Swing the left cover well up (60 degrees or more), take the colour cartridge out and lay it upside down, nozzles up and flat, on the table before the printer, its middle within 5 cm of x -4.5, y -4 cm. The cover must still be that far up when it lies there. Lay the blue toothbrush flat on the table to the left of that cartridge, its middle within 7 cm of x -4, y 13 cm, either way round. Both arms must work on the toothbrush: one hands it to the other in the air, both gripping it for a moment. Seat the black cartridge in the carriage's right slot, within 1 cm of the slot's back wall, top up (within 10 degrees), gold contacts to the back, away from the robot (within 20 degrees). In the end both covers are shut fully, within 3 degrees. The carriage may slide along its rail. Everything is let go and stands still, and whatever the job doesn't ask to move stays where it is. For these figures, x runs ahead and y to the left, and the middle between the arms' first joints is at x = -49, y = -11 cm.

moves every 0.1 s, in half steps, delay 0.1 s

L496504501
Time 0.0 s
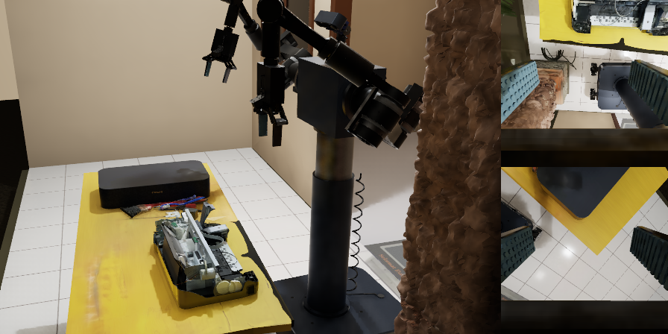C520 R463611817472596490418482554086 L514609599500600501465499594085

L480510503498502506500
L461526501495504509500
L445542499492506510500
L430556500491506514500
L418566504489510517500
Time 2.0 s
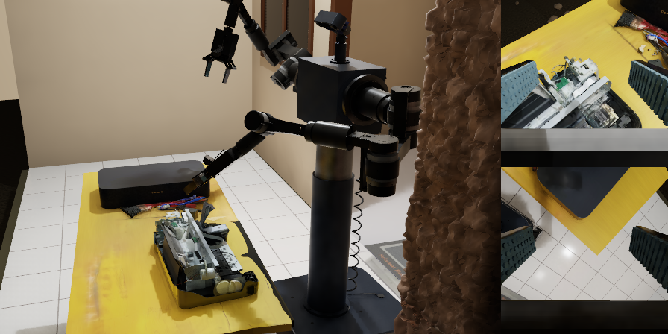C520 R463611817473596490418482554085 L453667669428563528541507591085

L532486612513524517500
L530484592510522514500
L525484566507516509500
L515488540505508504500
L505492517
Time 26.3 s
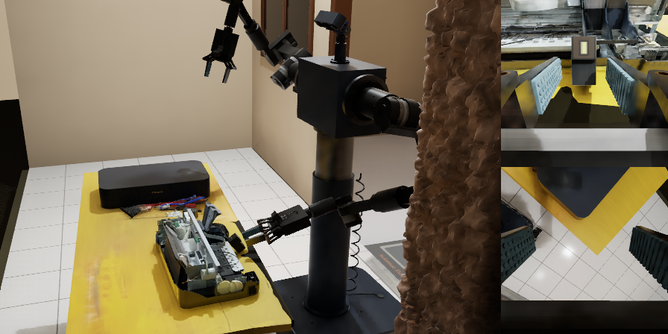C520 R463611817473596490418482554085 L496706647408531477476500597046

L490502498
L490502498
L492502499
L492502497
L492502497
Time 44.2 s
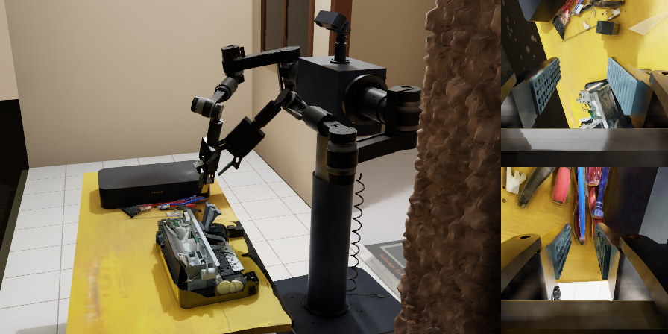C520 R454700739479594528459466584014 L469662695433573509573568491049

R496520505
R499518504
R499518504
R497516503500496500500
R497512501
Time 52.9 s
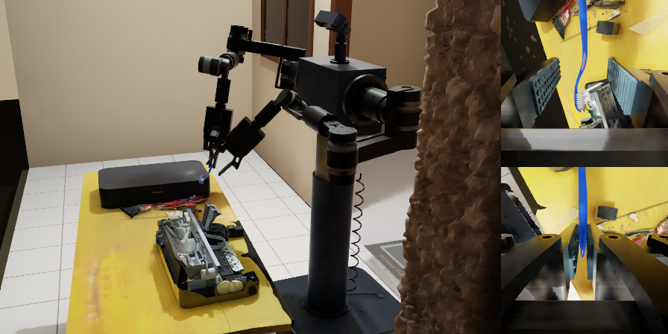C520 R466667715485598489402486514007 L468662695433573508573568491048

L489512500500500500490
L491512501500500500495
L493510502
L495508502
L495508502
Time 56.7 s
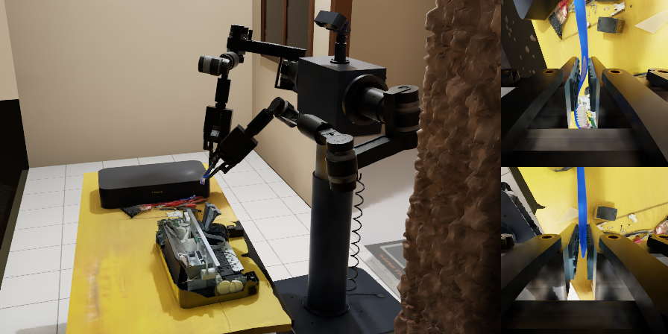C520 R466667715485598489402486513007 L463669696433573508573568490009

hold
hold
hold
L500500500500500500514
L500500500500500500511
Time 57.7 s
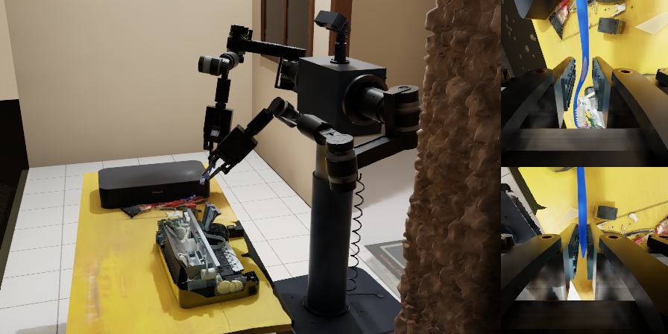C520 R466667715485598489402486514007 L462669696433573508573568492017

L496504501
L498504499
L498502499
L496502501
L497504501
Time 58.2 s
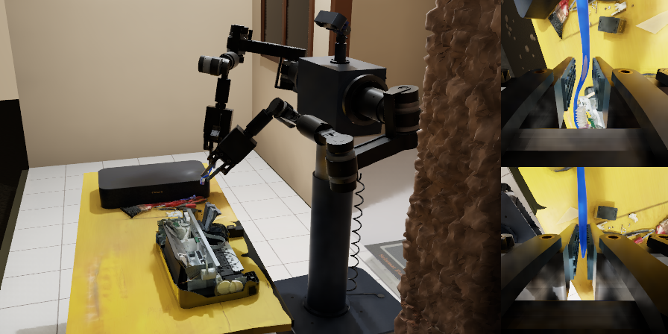C520 R466667715485598489402486514007 L461670695433573508573568492017

L497504501
hold
hold
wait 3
L500500500500500500495
L500500500500500500495
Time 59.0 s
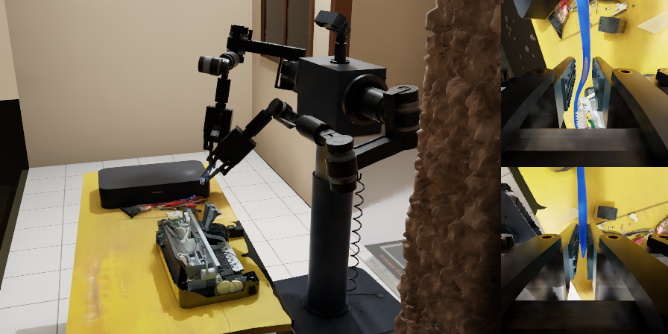C520 R466667715485598489402486514007 L461670695433573508573568492017

L500500500500500500493
L500500500500500500495
L500500500500500500495
L500500500500500500495
L500500500500500500495
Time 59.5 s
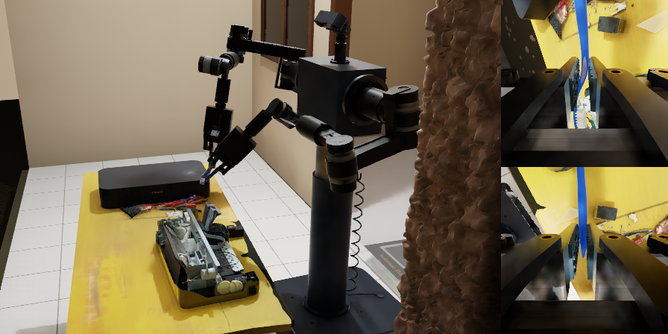C520 R466667715485598489402486514007 L461670695433574508573568490009

L500500500500498500495
L500500500500498500506
hold
hold
hold
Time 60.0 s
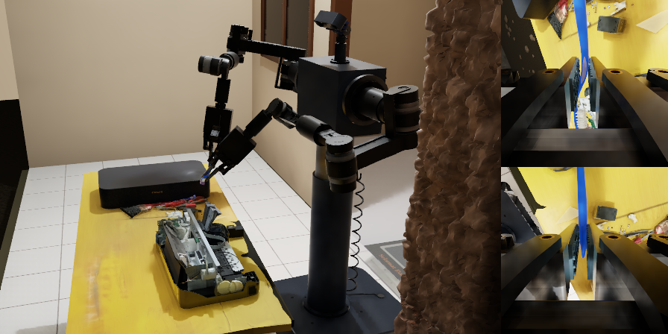C520 R466667715485598489402486513007 L461670695433574508573568490009

R502500501500500500537
R500500500500500500537
R500500500500498500528
R500500500500500500509 L500500500500502500506
hold
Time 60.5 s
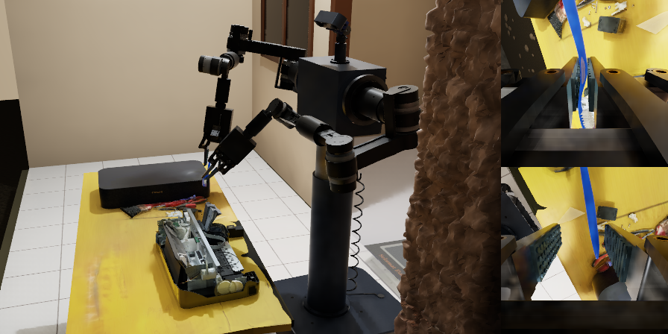C520 R466667715485598489402486514043 L461670696433573508573568492007

hold
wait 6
R500500511500502500500 L504500489
R501500520499504502500 L508500477
R502500524499506502500 L510502474
R500500517 L504502482
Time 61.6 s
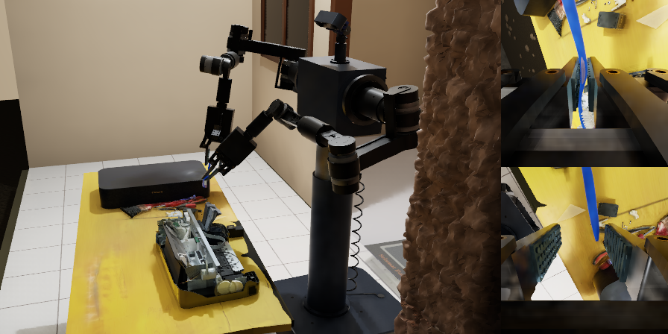C520 R467667718484598489402486516043 L462670692432573508573568492007

R499502504497510503500 L508502484499496497500
R499506497494516504500 L516504480500494494500
R496508499494516504500 L518506479500494494500
R496508499496516505500 L518504481500494494500
R497508497496514505500 L519504482500492494500
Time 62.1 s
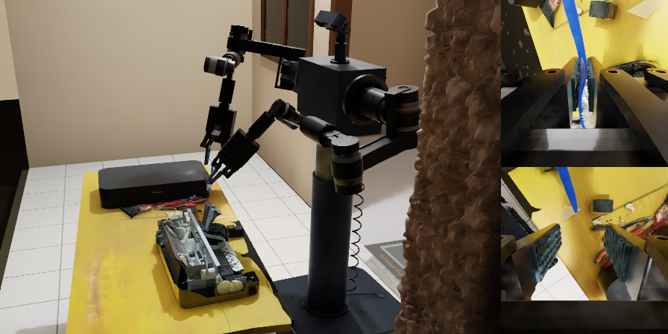C520 R466668718479597488406483530043 L466672687436577506576564495007

R498508495494514504500 L519506482500492494500
R498508495494516504500 L519506482501494492500
R497508497496516505500 L519506482501492492500
R499506497499508504500 L511504487499494496500
R499506497497508503500 L512504490499496496500
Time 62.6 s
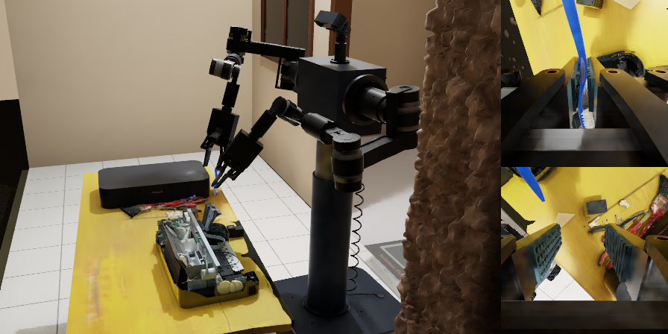C520 R465670717473595487412481543043 L471673683440580502580560500007

R498508495494514504500 L519506483500494494500
R499508496496516505500 L519506482500492494500
R497508497496516505500 L519506482500492494500
R499506497497508501500 L510504489499496496500
R499506497497508501500 L511504487499494496500
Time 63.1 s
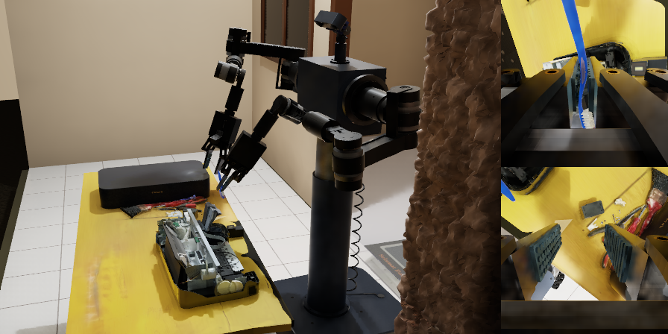C520 R465672716468594487419480555043 L475675679445583498583555505007

R498508495496514505500 L517506483500492494500
R498510495496516505500 L519506482501492492500
R499508496494516504500 L518506481501492492500
R501506498497508503500 L510504489
R499506497499508504500 L511506487499496496500
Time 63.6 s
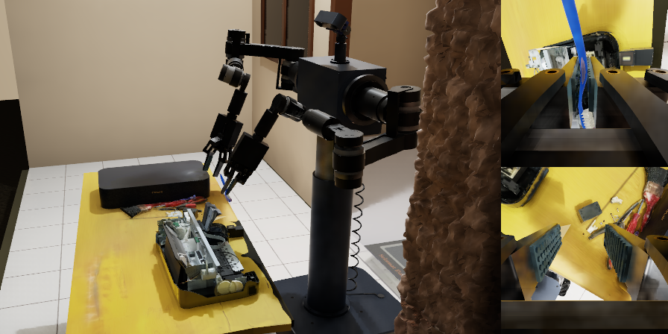C520 R464674715463592487427480565043 L479676674450587495586550510007

R497508497497514503500 L516508480500492494500
R499508496494514504500 L516508478501492492500
R498508495494516504500 L516508480501492492500
R499506497499510502500 L509506488499494496500
R501506498499508504500 L509506486501498498500
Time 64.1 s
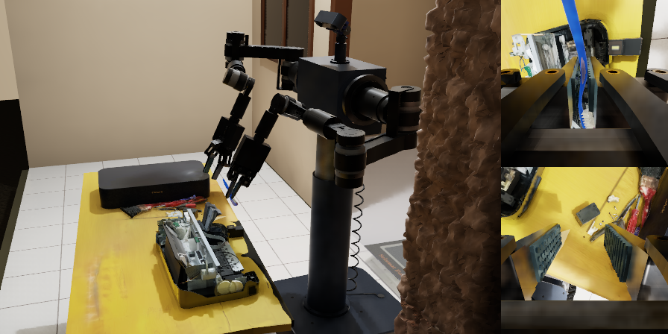C520 R464676714459590489437480575043 L483678670456589492588545516007

R499508496494514504500 L512508479501496496500
R498510495494516504500 L513510477500496494500
R498508495496516505500 L514510480501496496500
R501506496499508502500 L509506486
R501506496497508501500 L508508484501498498500
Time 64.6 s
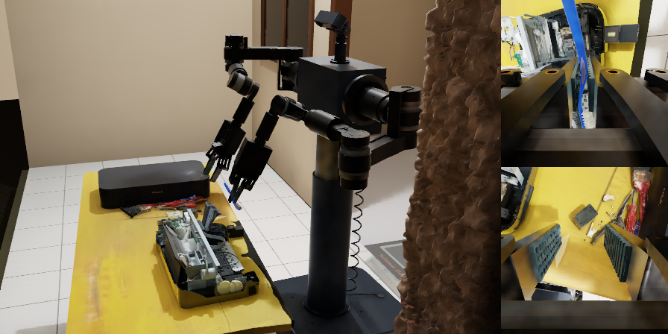C520 R463678713454588491448481583043 L486680665459591492589542519007

R497508497494514504500 L509512480499498496500
R497508497496514505500 L510512478499498496500
R499508496496516505500 L512512479501498496500
R501506496497510503500 L507508486
R501508496497508501505 L506508483501498498500
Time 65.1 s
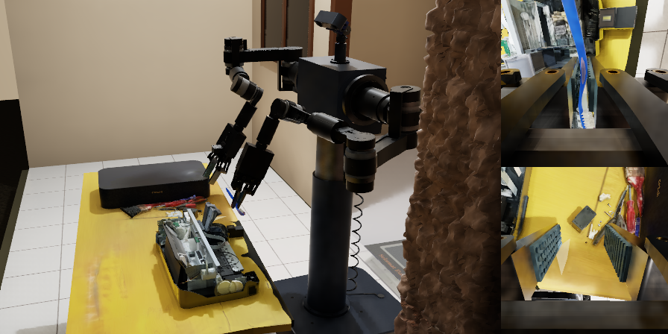C520 R463680712450586494459483590043 L488683659462592491590539521007

R497508497497514503500 L509512480501496496500
R498508495496516505500 L508512477
R499508496496516505500 L508512477501498496500
R501506498497508503500 L505508485
R499506497497508503500 L505508485501498498500
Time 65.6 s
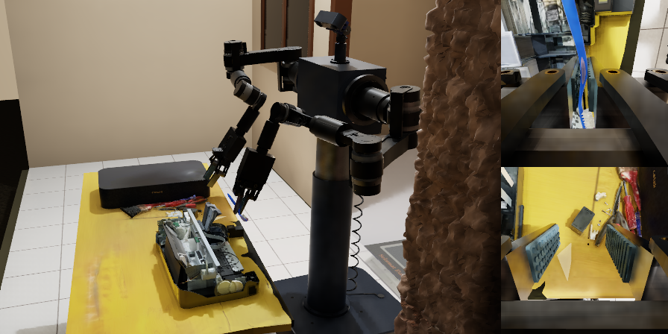C520 R462681711446584497471485595046 L490685654465593491590537523007

R497508497496514505500 L508512479501498496500
R499510496496516505500 L508514477501498496500
R500510494497516503500 L508514477501496496500
R501506496497508501500 L507508486
R501504498497508503500 L505508485
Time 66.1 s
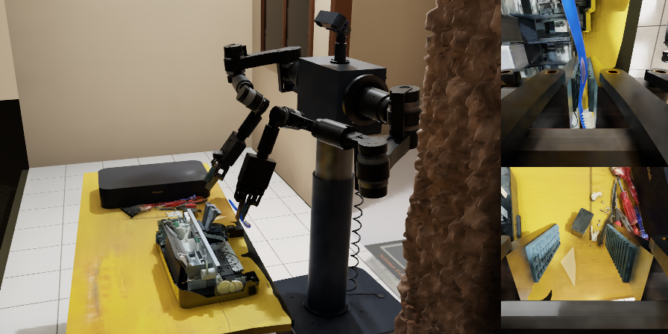C520 R461683710443582501484488598046 L492688649468594491591534526007

R497508497496514505500 L508512479499498496500
R498510495496516505500 L508514477
R499510496494516504500 L508512477501498496500
R501506496497508501500 L505508485
R501506496497510501500 L505510487501498498500
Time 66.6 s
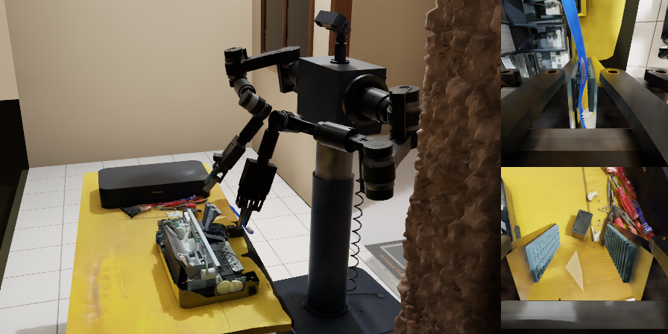C520 R461685709441580505497491600046 L494691644470595491591531527007

R499506497496516505500 L507514481501498496500
R499508496496514505500 L508514477501496496500
R499510496494514504500 L508516477
R501506498497510503500 L505510487501498498500
R501506498497512503500 L504512489
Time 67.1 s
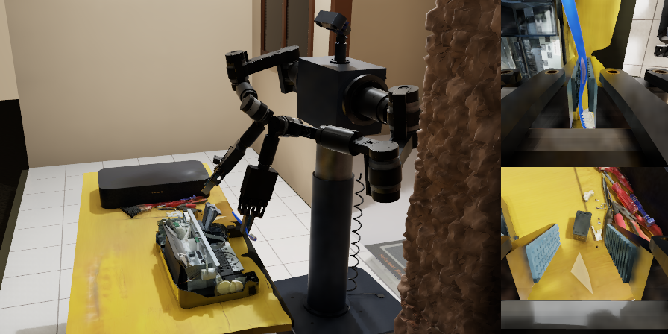C520 R460687708439578510510496599046 L497695639474596492592528529007

R497510497494518504500 L505520487501498496500
R499512496496518505500 L505522485
R501508498497512503500 L504516489
R499516496 L503512492
R495524496 L499510496
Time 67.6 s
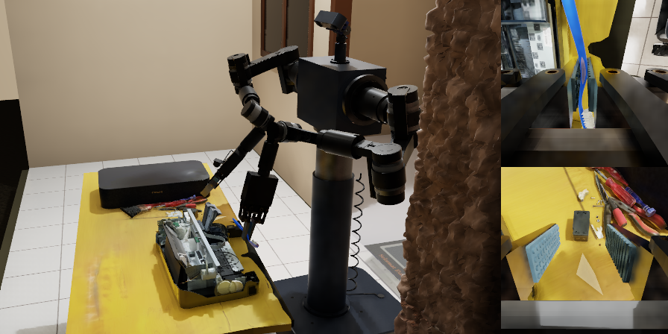C520 R460690708438577515523500597046 L498699636475597492592526530007

R495528496 L501508498
R495528496 L501508498
R497526497 L501508496
R497526497 L501508496
R494526498 L501508498
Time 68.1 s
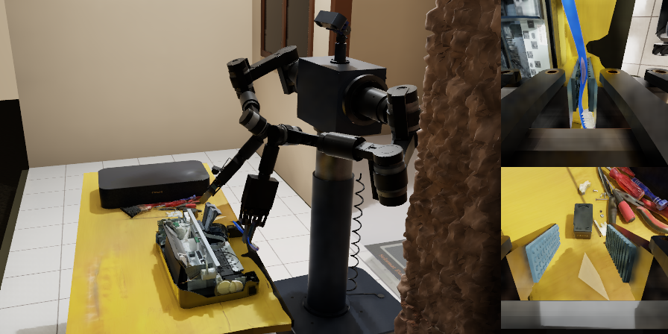C520 R458697707438577515523500597046 L498702636475597492592526530007

R494524498 L501508498
R499514497 L499514497
L499518497
L501518498
L501516498
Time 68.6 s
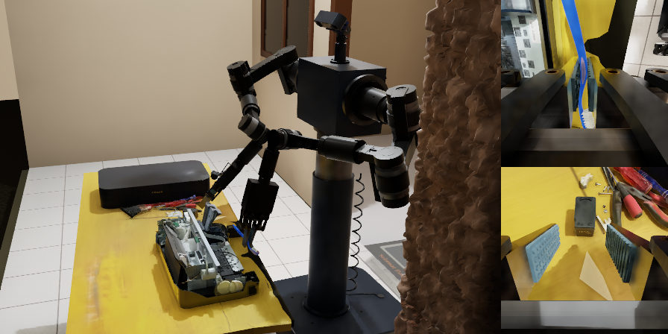C520 R457700707438577515523500597046 L498706635475597492592526530007

L501514498
L500512500
L500512500
L500512500
L500510500
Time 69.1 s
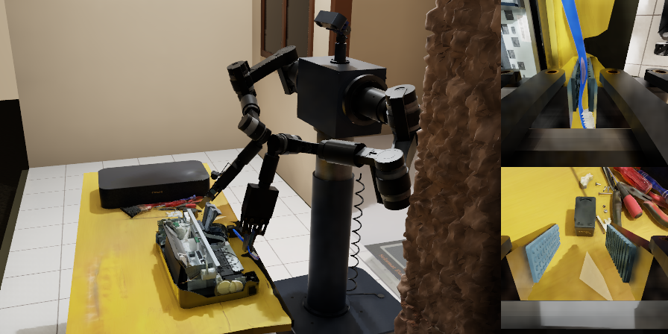C520 R457700707438577515523500597046 L498709635475597492592526530007

L498508499
L498506499
L500506500
L500508500
L500506500
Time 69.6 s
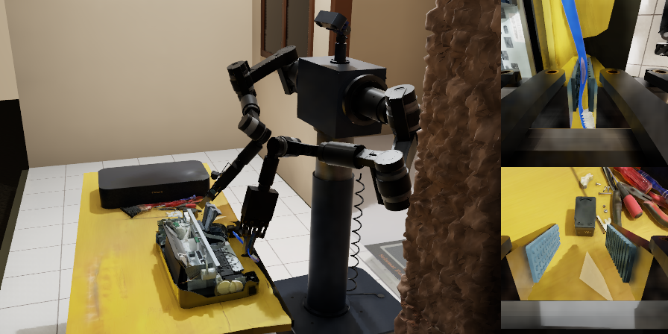C520 R457700707438577515523500597046 L498711635475597492592526530007

L500506500
L500506500
L500504500
L500504500
L500504500
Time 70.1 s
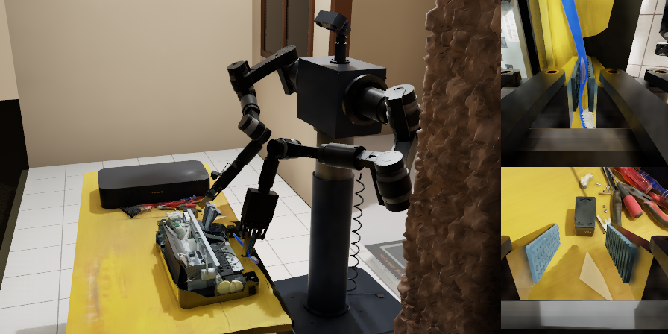C520 R457700707438577515523500597046 L498712635475597492592526530007

L500504500
L500504500
L500506500
L500506500
L500504500
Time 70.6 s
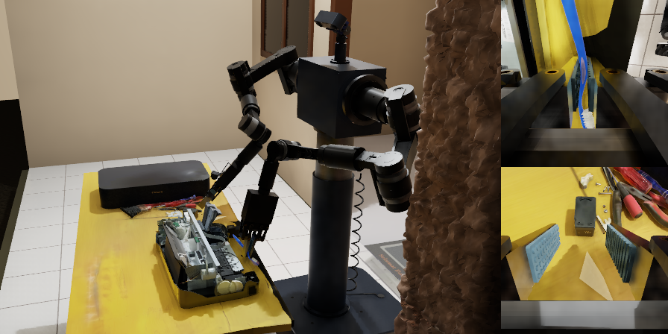C520 R457700707438577515523500597046 L498714634475597492592526530007

L498504499
hold
hold
hold
hold
L500500500501500498522
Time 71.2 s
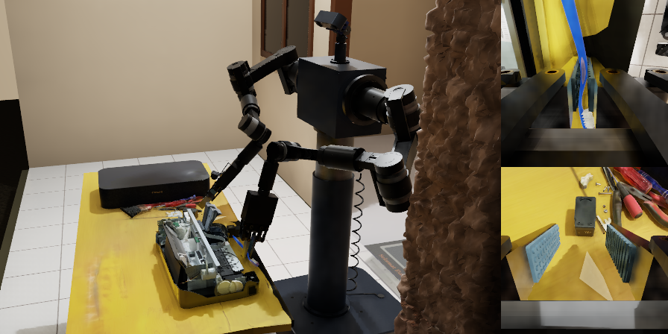C520 R457700707438577515523500597046 L498714634475597492592526530007

L500500500501500498522
L500500500500500500517
L502500501500500500505
hold
hold
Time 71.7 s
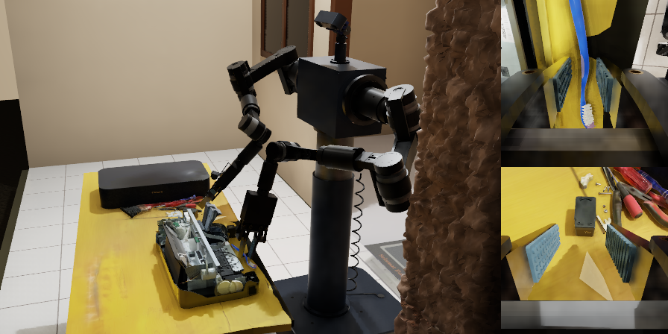C520 R457700707438577515523500597046 L497714634475597492592526530026

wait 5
R494504504498502493500 L500488500
R489510507497502486500 L502476501
R483512506497500486500 L502472501
R485512507497500486500 L502472501
R489508507497502490500 L500482500
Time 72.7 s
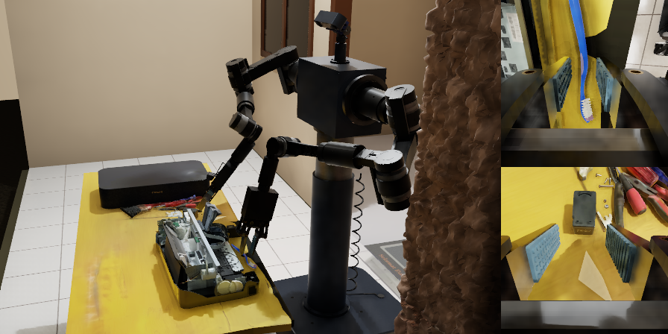C520 R455703708447584513523500597046 L498709635476597492592525530026

R490508505 L498484506500498500511
R490512503499500496500 L498480512502498501511
R490512503 L498476516502500501508
R490512505499500496500 L497476514
R492512504 L497478514502500501500
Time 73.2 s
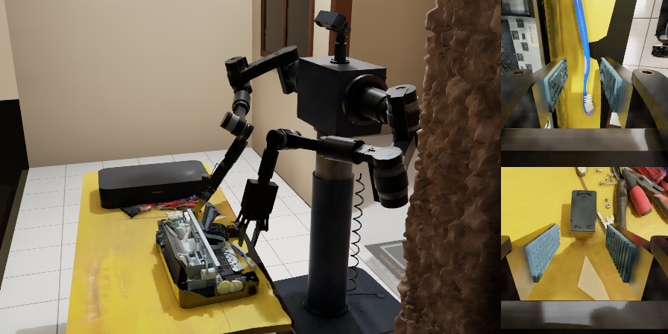C520 R453706708450586512523500597046 L498704637476597493592525531035

R492510504497502497500 L498482512
R495506502 L500490506
R494506504500500500496 L500490506503500499516
R496508501 L498488510503500499516
R496508501 L496488511502498501511
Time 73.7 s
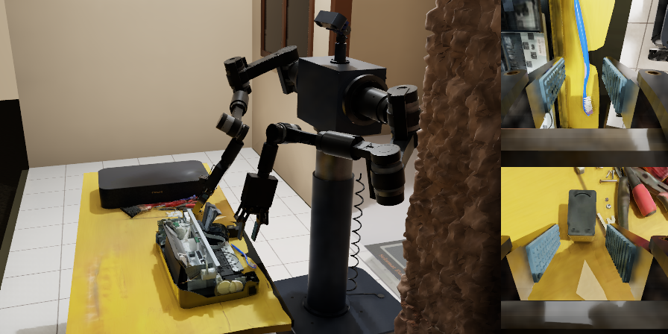C520 R451708709451587512524500597043 L498700640476597495592524531047

R496506501 L498490510
R497506501 L498490510
R497506501 L497492508
R497506501 L497492508503500499500
R497504501 L500494506
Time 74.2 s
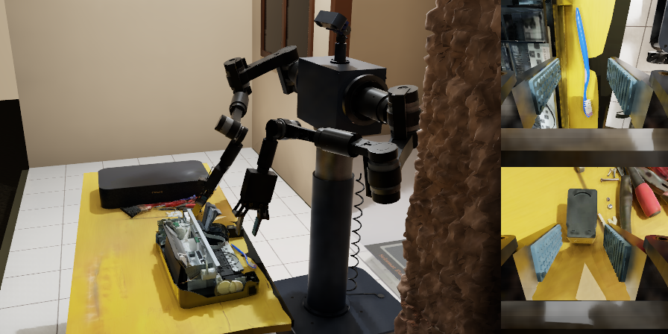C520 R450710709451587512524500597042 L497698643477597496592523533049

R497504501 L498494506
R498504499 L498494506
R497504501 L500494506
L499496504
R500502500 L499496504502500501500
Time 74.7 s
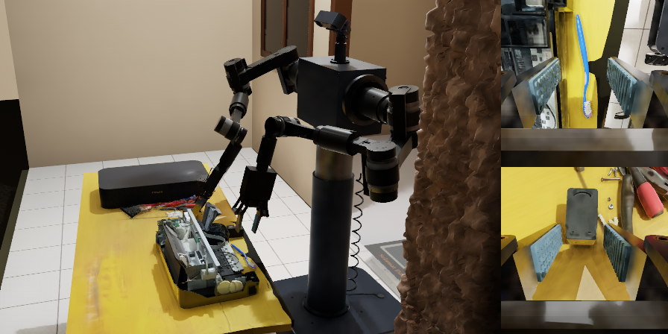C520 R450710709451587512524500597042 L497697644477597497592523533049

R498502499 L499496504
R498502499 L499496502
R499502502 L499496502
R499504502 L499496504
R497504501 L499496504
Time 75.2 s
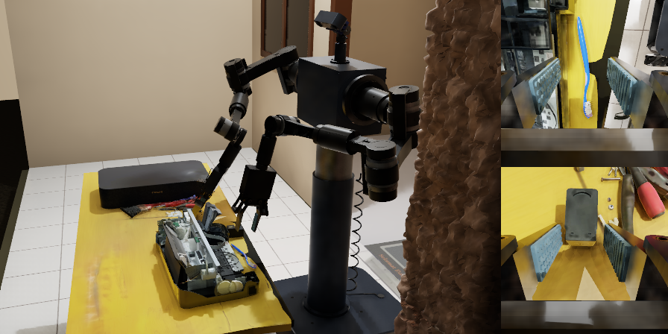C520 R449711709451587512524500597042 L497696645476597497592523533049

L499496504
R498502499 L501498504
L501498504502498501500
R499502502 L499496502
R499502502 L499496502
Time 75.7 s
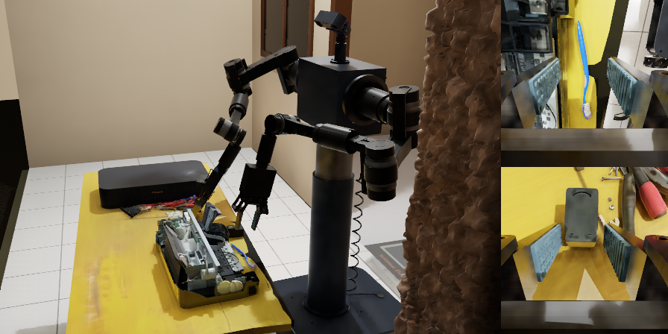C520 R449712709451587512524500597042 L497695646476597497591523534049

hold
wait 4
R500500500500500500495
R500500500500500500495
R500500500500500500491
R500500500500500500491
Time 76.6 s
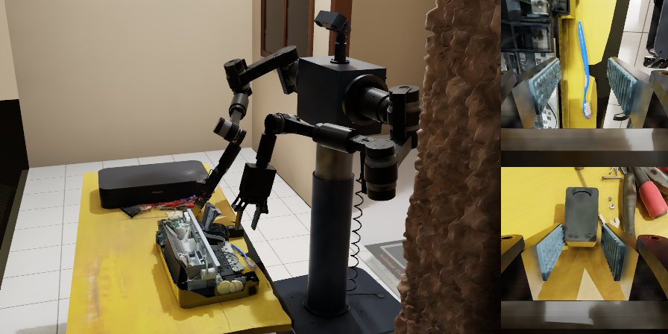C520 R449712709451587512524500597035 L497695646476597498591523534049

R500500500500500500491
R500500500500500500491
R500500500500500500495
R500500500500500500495
R500500500500500500495
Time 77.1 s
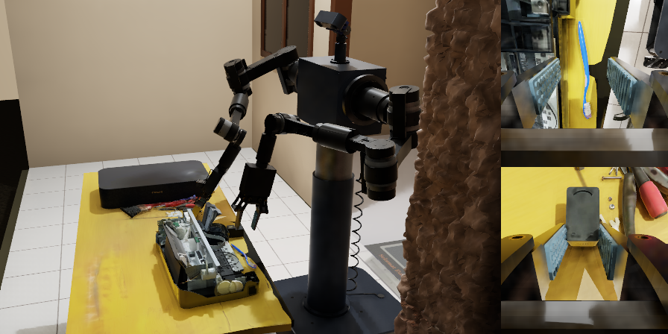C520 R449712709451587512524500597030 L497695646476597498591523534049

R500500500500500500506
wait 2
R502488501 L498498506
R504476501 L497494509504498501500
R503472503 L496494511
R503474503 L495494509504498501500
R503474503 L498496512
